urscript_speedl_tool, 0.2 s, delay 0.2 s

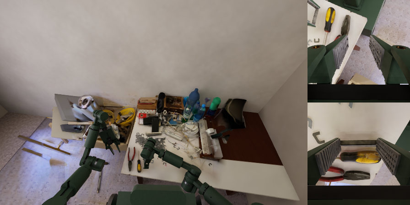R -53 1144 422, -16 99 -2, 12 0 -99, 63. L -270 1043 472, 28 89 -36, -93 16 -34, 38. Camera 1185, 1 72 69, 100 -2 0

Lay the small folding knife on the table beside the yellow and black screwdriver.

speedl(in_tool([0.006, -0.002, 0.047, 0.00, 0.00, 0.00]), a=5) # right
rq_move(83) # right
speedl(in_tool([0.000, 0.000, 0.000, 0.00, 0.00, 0.00]), a=5) # left
rq_move(136) # left
